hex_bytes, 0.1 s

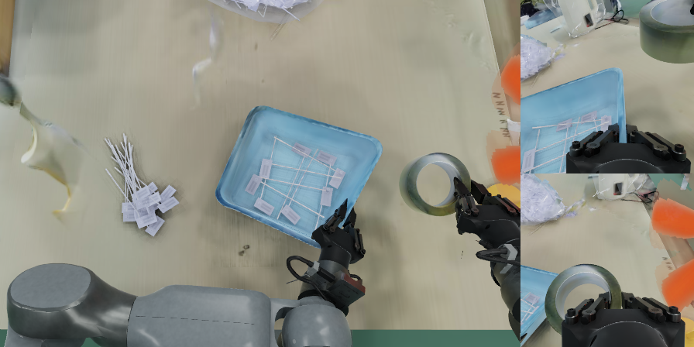R 330 676 154, 0 68 73, 100 0 0, 19. L 161 778 135, 31 55 77, 83 24 -51, 11. Camera 853, -1 97 24, 100 1 0

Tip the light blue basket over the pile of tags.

800800800800800800FFF84A7EB7D0800800800FFF
